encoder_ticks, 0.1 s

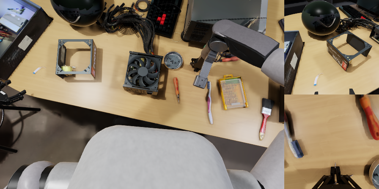R joints 85 41 -117 -81 -10 -30 58, 411 -215 8, -8 2 -100, 32 95 0, 3. L joints 63 45 -57 -91 -39 4 -65, 254 524 141, 70 -41 -59, -49 -87 2, 70. Camera 120 25 834, 19 1 -98, 5 -100 0
3014,2518,714,1127,1931,1708,2710,3,2761,2563,1397,1016,1606,2093,1304,70

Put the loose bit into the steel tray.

3021,2523,715,1117,1936,1710,2718,0,2761,2563,1397,1016,1606,2093,1304,70
